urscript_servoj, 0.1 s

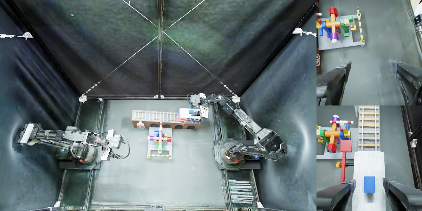R joints -57 -18 26 32 63 -65, 220 -201 235, 3 58 -82, 100 -2 1, 44. L joints -6 -43 35 0 55 0, -25 193 276, -8 -66 -75, -99 11 1, 60. Camera -228 7 1228, 44 0 -90, 0 -100 0
servoj([-0.9979, -0.3205, 0.4539, 0.5653, 1.0978, -1.1379]) # right
rq_move(79) # right
servoj([-0.0968, -0.7511, 0.6162, -0.0068, 0.9553, 0.0012]) # left
rq_move(10) # left

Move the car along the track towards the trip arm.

servoj([-0.9967, -0.3093, 0.4528, 0.5685, 1.1001, -1.1357]) # right
rq_move(76) # right
rq_move(8) # left
